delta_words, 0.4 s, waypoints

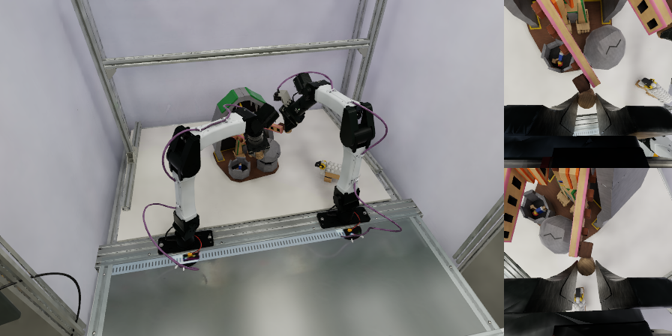R 151 803 1107, -55 79 28, 45 0 90, 33. L 23 813 950, 4 81 59, 96 -19 20, 32. Camera 999, 0 69 73, 100 0 0

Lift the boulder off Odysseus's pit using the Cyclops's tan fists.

R near 45 tipnear 6 cw 12 tipright 5 close 33 L left 80 up 10 near 20 tipnear 4 cw 21 tipleft 3 close 32
